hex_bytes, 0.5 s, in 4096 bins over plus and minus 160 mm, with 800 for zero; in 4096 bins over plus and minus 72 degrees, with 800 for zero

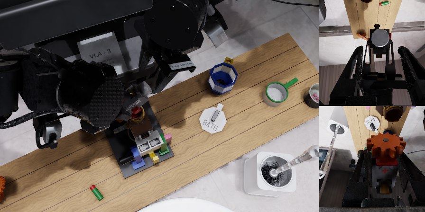R -68 493 183, 41 91 11, -49 11 87, 29. L -15 447 218, -33 90 -29, 47 -11 -87, 44. Camera 912, 0 94 35, 100 0 0

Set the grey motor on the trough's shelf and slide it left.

800800800800800800FFF8088018D0800800800932
